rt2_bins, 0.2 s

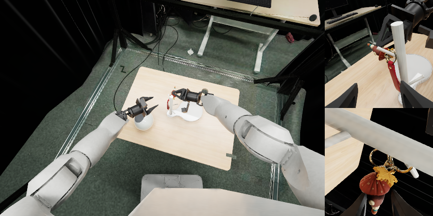R 640 -1 187, 37 87 -32, -20 41 89, 32. L 567 125 214, 54 -82 -19, -84 -50 -21, 53. Base. Camera 164 61 1058, 40 2 -92, 1 -100 -1

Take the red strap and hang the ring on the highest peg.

0 128 131 128 127 128 128 154 128 128 128 128 128 128 101 128 128 128
